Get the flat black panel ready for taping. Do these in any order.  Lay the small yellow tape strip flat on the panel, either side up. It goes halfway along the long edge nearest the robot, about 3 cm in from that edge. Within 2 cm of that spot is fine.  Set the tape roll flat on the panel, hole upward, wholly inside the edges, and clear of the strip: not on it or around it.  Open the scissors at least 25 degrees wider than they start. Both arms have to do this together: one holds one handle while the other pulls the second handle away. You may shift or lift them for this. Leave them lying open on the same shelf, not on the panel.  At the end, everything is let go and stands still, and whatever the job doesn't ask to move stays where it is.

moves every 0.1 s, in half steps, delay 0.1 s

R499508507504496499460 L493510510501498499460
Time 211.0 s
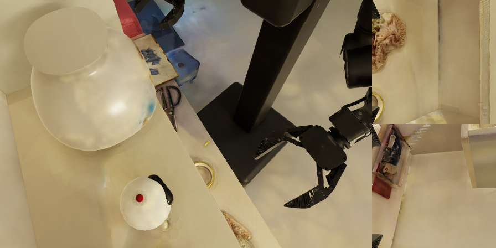C562 R463627402439526425422499563103e555574507 L535629281427556462455501589104e616622371

R496514516507490499460 L489520520503496497460
R492526531516480496460e427468557 L476540544507492493460
R490542544521474493460e408458567 L468556558510488490460
R490554555528464494460 L452568579511486489460e489498542
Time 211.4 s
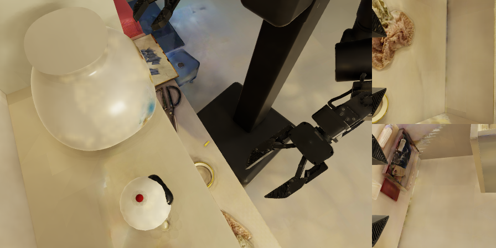C562 R462632407450535421415497552056e546571513 L532637287433562459449501586057e614622376

R486560565533462493470 L448576586513484487466e480498548
R480558568533464493484 L446578593514486489480
R482554564530464493495 L448576589514486489492
R482550561525468494500 L452574585514488489500
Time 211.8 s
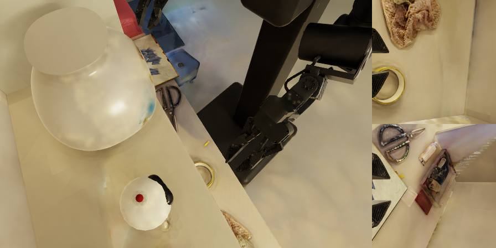C562 R460644420476554420404495526027e530564521 L522653303445571456437500578024e610622383

R482546555524470496500 L460564571511488489500
R486542548523474494500 L468558561510488490500
R486536542520476494500 L469552551508488492500
R489532537516480496500 L473544544507490493500
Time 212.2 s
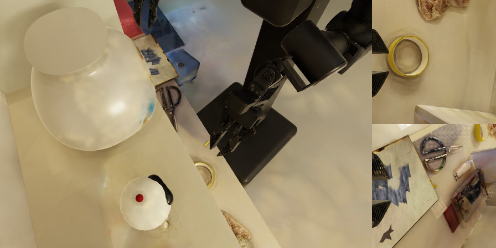C562 R458652428492566425400496507027e518562523 L516664315454577456431500572023e609622385

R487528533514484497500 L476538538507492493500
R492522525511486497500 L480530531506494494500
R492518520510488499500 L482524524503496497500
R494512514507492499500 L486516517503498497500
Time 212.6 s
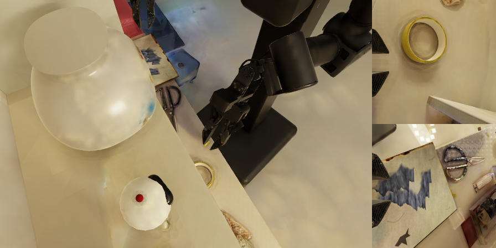C562 R456658435503573432400499495027e509561523 L512672322461581457426500568023e607622384

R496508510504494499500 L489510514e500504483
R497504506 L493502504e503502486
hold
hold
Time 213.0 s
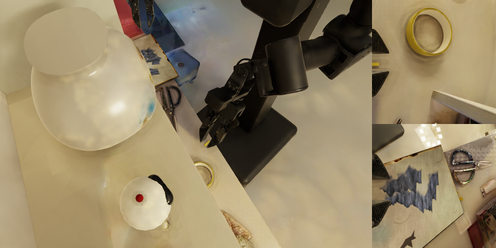C562 R456659436506574433400500492027e507561523 L511673324461582458426500568023e607623382

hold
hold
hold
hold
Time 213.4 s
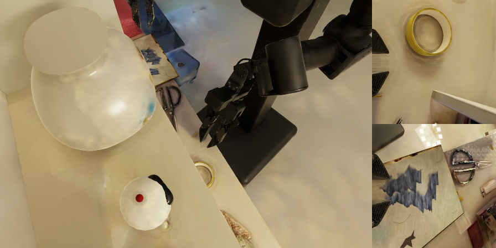C562 R456658436506574433400500492027e507561523 L511673324461582458426500568023e607623382

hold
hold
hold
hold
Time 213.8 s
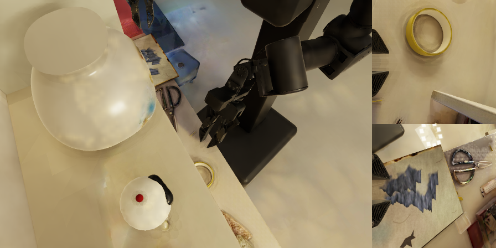C562 R456658436506574433400500492027e507561523 L511673324461582458426500568023e606623382

L487500510
L475500520
L462500533
L456498535e482506484
L460498534501504501500e484506482
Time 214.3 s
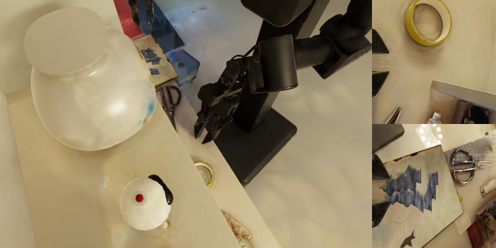C562 R456658436506574433400500492027e507561523 L504673330462582458426500567023e604623382

L467500524
L477500517
L483498514e496504479
L492498506e501504476
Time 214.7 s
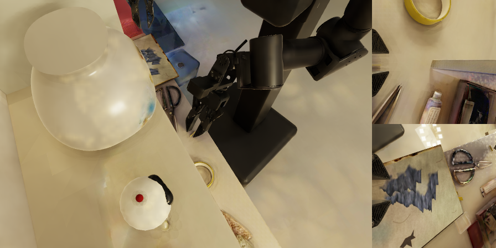C562 R456658436506574433400500492027e507561523 L499673334460582459427499568023e601624380

hold
hold
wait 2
L500504500
L499510499
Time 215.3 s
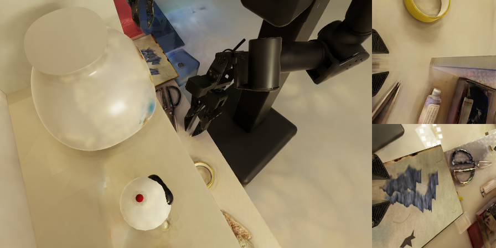C562 R456658436506574433400500492027e507561523 L499673334461582458427500569023e602625377

L499512499
L499512499e510504462
L497510500e513504453
L499512493
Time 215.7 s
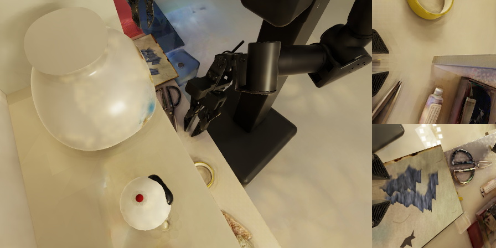C562 R456658436506574433400500492027e507561523 L498676334461582459427500568023e603625374

L499508496
L499506499
L500504500e508500460
L500504500e510500453
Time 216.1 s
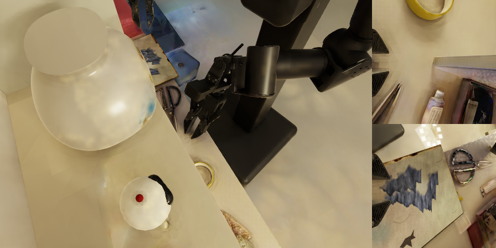C562 R456658436506574433400500492027e507561523 L498677334460582459427499568023e604625370

L501506493
L499506499
L500506500
L500506500e506498469
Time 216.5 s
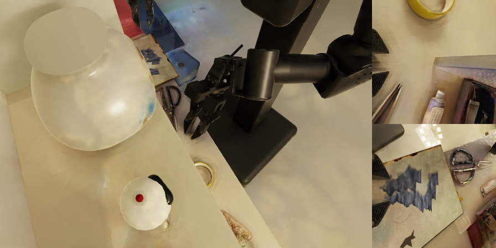C562 R456658436506574433400500492027e507561523 L498678333460582458427500568023e605625364

L501508501e506498463
L500500500500500500500
L500500500
hold
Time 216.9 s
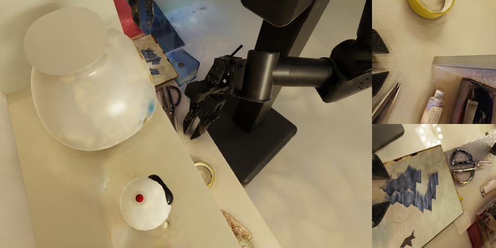C562 R456658436506574433400500492027e507561523 L498678333460582458427499568023e606625361

hold
L500500500500500500477
L500500500500500500477
L500502500500502500486
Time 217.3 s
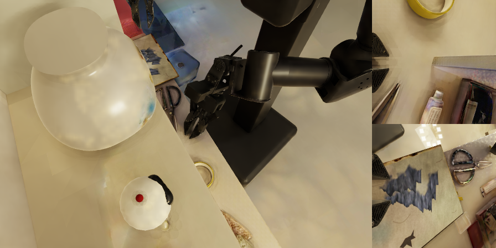C562 R456658436506574433400500492027e507561523 L498678333460582458427499568001e606625361

hold
hold
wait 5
L501490501500506500500
L501478501499514499500
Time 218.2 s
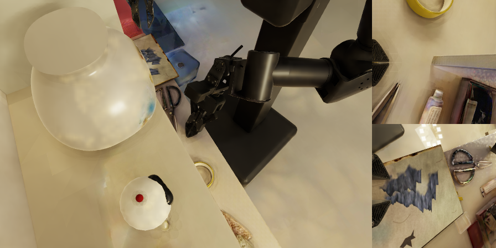C562 R456658436506574433400500492027e507561523 L498677334459582460429499570001e606625359

L496454504497526500500
L490438510497534500500
L486450514496542501500
L482468521496548504500e501484422
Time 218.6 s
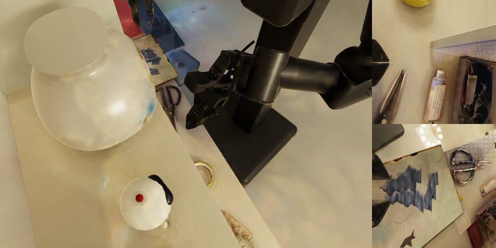C562 R456658436506574433400500492027e507561523 L497669338451582471448499586001e606623351

L483482534497552503500
L483486542496554501500
L477488551496552501500
L473488555497552503500
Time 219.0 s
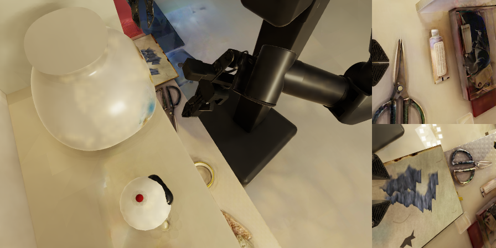C562 R456658436506574433400500492027e507561523 L493667349443582492485499599001e604619337

L468488567497552503500
L466490571494552503500
L465490572484548513500
L466490562475544520500
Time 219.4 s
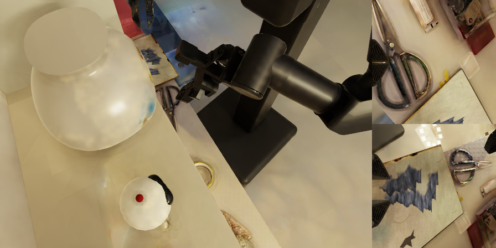C562 R456658436506574433400500492027e507561523 L487666363440579509521504598001e596615326

L475494576475544520500
L470492578473542521500
L469492588473544521500
L463490593473544521500
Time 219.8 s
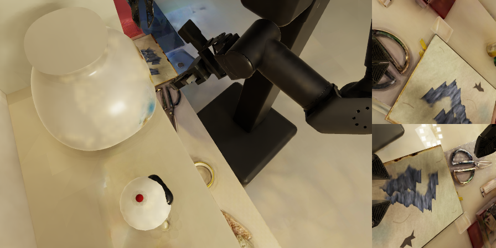C562 R456658436506574433400500492027e507561523 L481665379433572514547527584001e586611321

L462492595473544521500
L462492598475544523500
L462492595475544523500e419484513
L463492593473542521500e418484520
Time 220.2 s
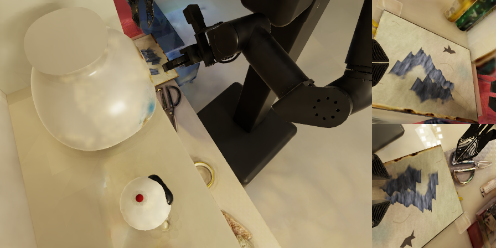C562 R456658436506574433400500492027e507561523 L474665397427565522563550559001e570608321

L469496588477538520500
L472498579479538518500
L476510564484528513500
L477514559489518508500
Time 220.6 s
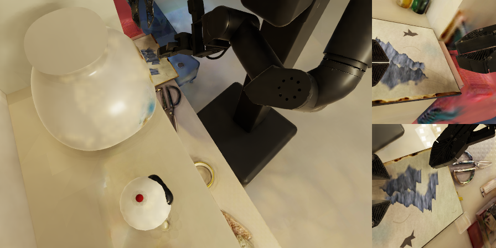C562 R456658436506574433400500492027e507561523 L468666412426560531568565535001e557606325

L487528552494508506500e486522545
L493534550e503532548
L504540541
L501530535
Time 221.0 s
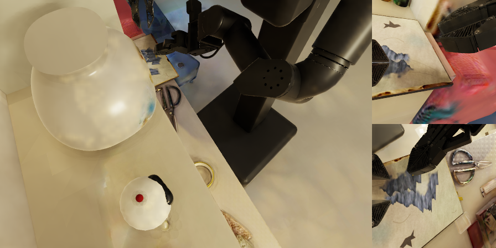C562 R456658436506574433400500492027e507561523 L465672420426560532567567531001e554608332

L500518525
L500510520
L500502514e510512513
L501500510e511512508
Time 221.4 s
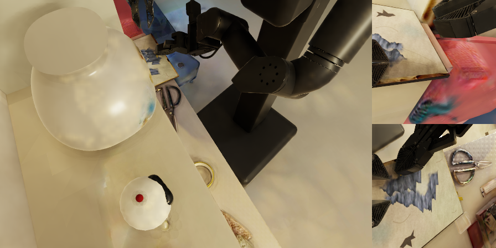C562 R456658436506574433400500492027e507561523 L465675423426559532567567531001e554610336

L503500506
hold
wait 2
L500500503501500499514
L501500501501500499509
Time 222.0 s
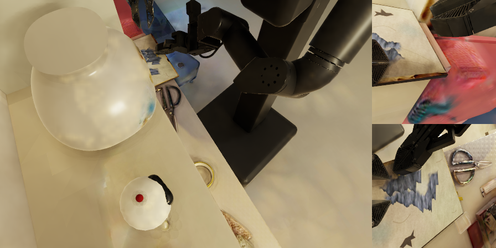C562 R456658436506574433400500492027e507561523 L465675423426559532567567531003e555611337

L503500503500502500506
L506504503
L506504503
L504504501
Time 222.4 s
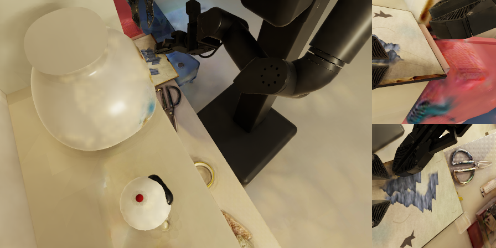C562 R456658436506574433400500492027e507561523 L465675424426559532567567531008e555611336

L504504501
L504504501
L504504501
L504504501
L504504501
L504504501
L504502501
L503502500
L503488497
L504474493
L499466487506498489500
L494466483514498477500
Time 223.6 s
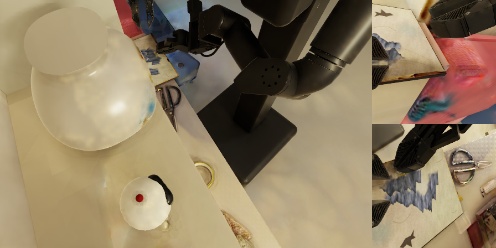C562 R456658436506574433400500492027e507561523 L468673423430563534572562531008e555609334

L487464476518498470500e501488479
L487470473520498463500e499488482
L489472475520496463500
L486472475517496469500
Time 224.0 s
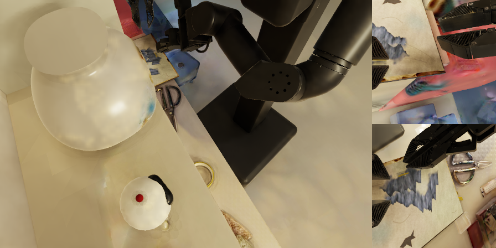C562 R456658436506574433400500492027e507561523 L469669420451575544586535538008e554607330

L483476475516496473500
L483480477514498475500
L486480483511498480500
L483480486510498484500
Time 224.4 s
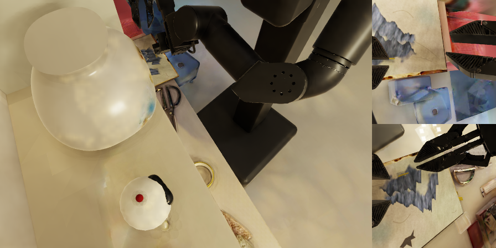C562 R456658436506574433400500492027e507561523 L469667416466579551591512541008e551604329

L487484490508498486500
L487486490507498490500
L489488494504500493500
L489490494503498497500
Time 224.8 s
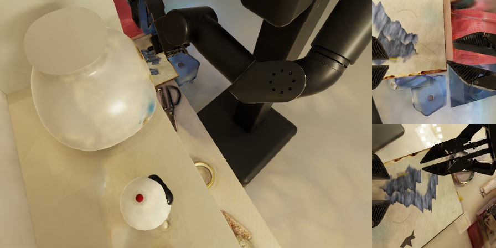C562 R456658436506574433400500492027e507561523 L469666414475579556591500541008e549602328

L490488499
L492492500
L493494501
L493494501
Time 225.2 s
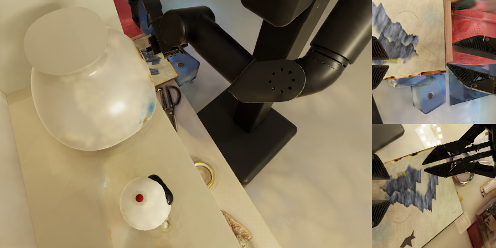C562 R456658436506574433400500492027e507561523 L468665414475579556591499542008e548601328

L493494501
L493494501
L493494501
L496496501
L497498500
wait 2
L499498499500500500540
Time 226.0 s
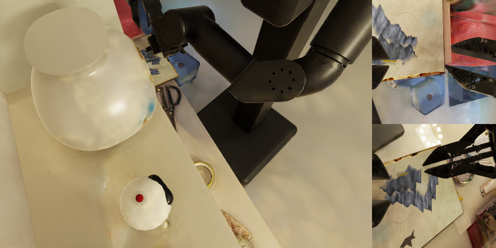C562 R456658436506574433400500492027e507561523 L468665414474579556591500542008e548601329

L497496500500500500540
L499496499500500500540
L500498500500500500540
L501484496500500500540
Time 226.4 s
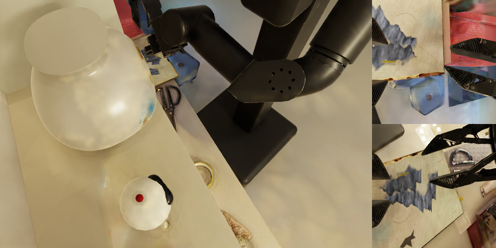C562 R456658436506574433400500492027e507561523 L468664414474579556591500542059e549601328

L503470492500500500540
L511454466500500500530
L521446445500498500518
L532470411499494501508
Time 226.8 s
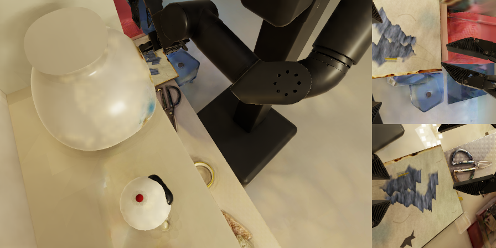C562 R456658436506574433400500492027e507561523 L470658411475579556591499542099e551600324

L545496390500492503500
L555516377500490500500
L556518378500490500500
L556518381500490497500
